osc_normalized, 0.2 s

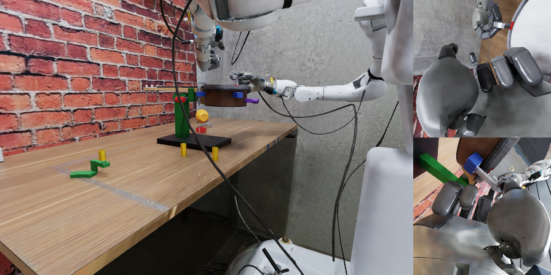R 448 -79 271, -2 98 -19, -100 -2 0, 10, tips -59 -153 225, -58 -170 224, -30 -140 134, -6 -137 139, 10 -146 127. L 497 -29 364, -31 -95 -1, 53 -17 -83, 29, tips -60 151 218, -58 190 218, -28 153 120, -7 157 116, 12 161 110. Camera 28 820 242, 52 -83 -22, -85 -53 0

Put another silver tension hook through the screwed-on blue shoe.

[-0.001, 0.001, -0.033, 0.000, 0.000, 0.000, 1.00, 0.000, 0.000, 0.000, 0.000, 0.000, 0.000, 0.000, 0.000, 0.000, 0.000, 0.000, 0.000, 0.000, 0.000, 0.000, 0.000, 0.000, 0.000, 0.000, 0.000, 0.000, 0.34, 0.000, 0.000, 0.000, 0.000, 0.000, 0.000, 0.000, 0.000, 0.000, 0.000, 0.000, 0.000, 0.000, 0.000, 0.000]
